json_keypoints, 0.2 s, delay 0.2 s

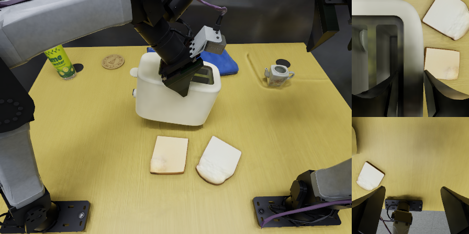R 275 -347 316, 44 3 -90, 4 -100 -2, 87. L 277 -40 190, -9 -59 -80, -100 6 6, 36. Camera -81 -9 557, 58 -1 -82, -2 -100 0
{"right": {"points": [221.8, -350.8, 423.3, 273.0, -293.4, 316.8, 277.1, -400.3, 315.0]}, "left": {"points": [287.4, 30.2, 286.9, 249.5, -38.7, 192.1, 304.9, -41.9, 188.5]}}

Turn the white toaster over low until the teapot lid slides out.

{"right": {"points": [221.6, -350.8, 423.4, 272.9, -293.4, 316.9, 277.0, -400.3, 315.1]}, "left": {"points": [287.2, 29.0, 297.1, 275.9, -47.1, 204.5, 295.9, -48.5, 205.3]}}
